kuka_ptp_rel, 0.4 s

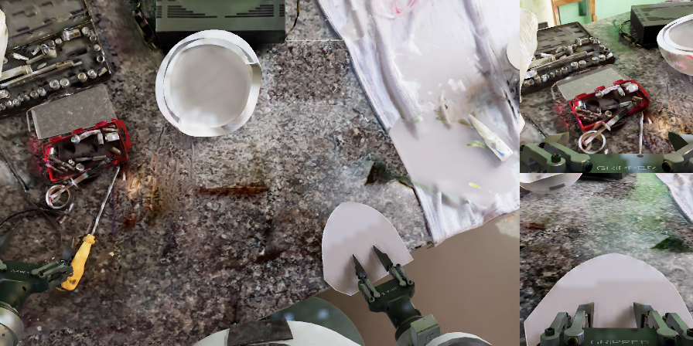R joints -134 63 29 117 13 10 -1, 205 -220 9, 82 25 -51, 28 -96 -2, 41. L joints 129 -71 -75 -136 -27 31 32, 295 343 165, 77 -22 -60, -27 -96 0, 102. Camera 95 -2 1256, 23 -3 -97, -12 -99 0

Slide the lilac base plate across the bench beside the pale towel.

R: PTP_REL {A1 -3.65, A2 0.88, A3 2.15, A4 0.41, A5 12.28, A6 4.86, A7 -5.24}
R: GRIP(39.8)
